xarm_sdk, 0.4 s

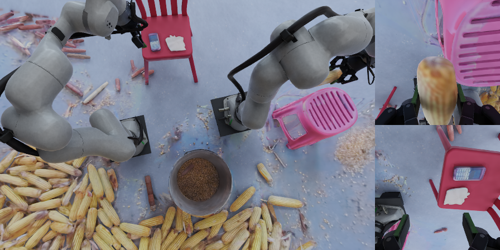R -400 -111 510, 0 26 -97, -100 0 -1, 84. L -53 736 410, 5 -32 -94, 99 10 2, 57. Camera 220 -47 1388, -20 5 -98, 23 97 0
right.set_servo_cartesian([-400.5, -111.2, 510.2, -179.7, 15.0, -89.7])
right.set_gripper_position(790)
left.set_servo_cartesian([-53.0, 736.3, 409.8, 178.7, 19.1, 95.3])
left.set_gripper_position(535)

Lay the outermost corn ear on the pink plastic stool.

right.set_gripper_position(784)
left.set_servo_cartesian([1.7, 768.7, 382.3, 180.0, 20.8, 98.3])
left.set_gripper_position(154)
